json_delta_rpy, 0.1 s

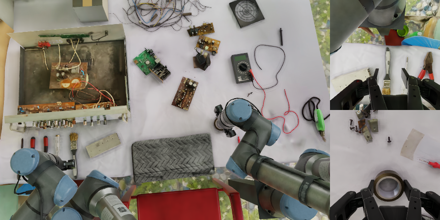R 330 -209 15, 0 0 -100, -94 -34 0, 61. L 195 440 131, -7 -1 -100, -8 100 0, 48. Camera 171 52 1222, 20 -2 -98, -8 -100 0

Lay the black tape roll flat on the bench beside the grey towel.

{"right": {"grip": 0.30}}
